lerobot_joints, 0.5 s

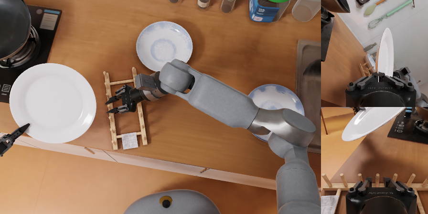R joints -17 69 -37 80 25 -28 -47, 473 156 38, 0 79 -62, 100 0 0, 29. L joints 89 -17 -23 -69 -97 25 74, 429 398 131, 56 -82 -5, -40 -32 86, 3. Camera 152 27 1058, 28 -5 -96, -17 -99 0
{"right_j1.pos": -17.0, "right_j2.pos": 69.2, "right_j3.pos": -36.6, "right_j4.pos": 80.0, "right_j5.pos": 24.7, "right_j6.pos": -27.6, "right_j7.pos": -46.8, "right_grip.pos": 29, "left_j1.pos": 89.0, "left_j2.pos": -17.4, "left_j3.pos": -22.5, "left_j4.pos": -69.3, "left_j5.pos": -96.6, "left_j6.pos": 25.2, "left_j7.pos": 73.9, "left_grip.pos": 3}

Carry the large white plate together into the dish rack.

{"right_j1.pos": -15.2, "right_j2.pos": 64.5, "right_j3.pos": -33.7, "right_j4.pos": 85.3, "right_j5.pos": 28.4, "right_j6.pos": -32.9, "right_j7.pos": -49.3, "right_grip.pos": 29, "left_j1.pos": 89.6, "left_j2.pos": -17.4, "left_j3.pos": -22.8, "left_j4.pos": -70.2, "left_j5.pos": -96.8, "left_j6.pos": 24.9, "left_j7.pos": 73.2, "left_grip.pos": 0}
